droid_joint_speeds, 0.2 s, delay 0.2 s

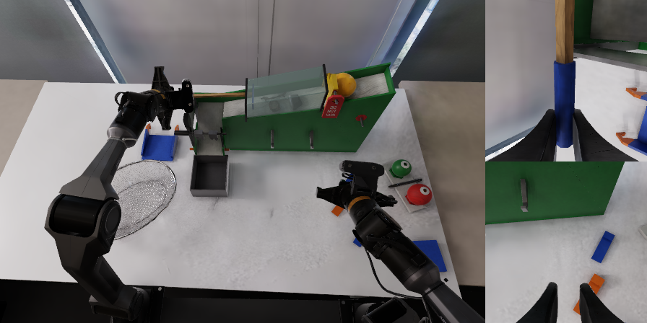R joints 33 64 -42 -36 40 56, 290 -223 214, 69 -6 -72, -8 -100 1, 18. L joints -9 108 -91 5 31 74, 534 254 230, 72 -2 -70, -70 -6 -72, 14. Camera 3 0 875, 46 5 -89, 6 -100 -2

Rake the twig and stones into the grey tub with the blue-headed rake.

[0.00, 0.00, 0.00, 0.00, 0.00, 0.00, 0.82, -0.24, 0.08, -0.07, 0.07, 0.00, -0.40, 1.00]
